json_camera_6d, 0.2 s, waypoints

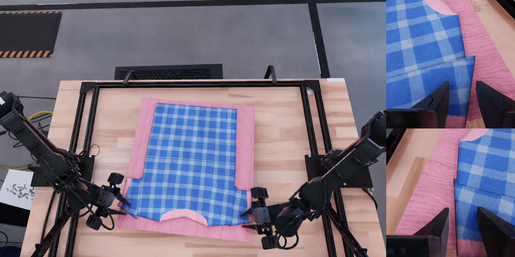R 163 292 897, -73 36 58, -13 -91 40, 26. L -222 260 923, 73 51 46, -36 86 -37, 26. Camera 1043, -3 -41 -91
{"right": {"position": [0.163, 0.292, 0.897], "rotation": [-0.668, -0.218, -0.712, -0.130, -0.908, 0.399], "gripper": 0.026}, "left": {"position": [-0.222, 0.260, 0.923], "rotation": [0.584, -0.106, -0.805, -0.357, 0.857, -0.372], "gripper": 0.026}}

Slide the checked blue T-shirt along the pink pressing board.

{"right": {"position": [0.163, 0.294, 0.901], "rotation": [-0.670, -0.214, -0.711, -0.132, -0.908, 0.398], "gripper": 0.026}, "left": {"position": [-0.222, 0.260, 0.923], "rotation": [0.593, -0.105, -0.798, -0.347, 0.861, -0.371], "gripper": 0.026}}
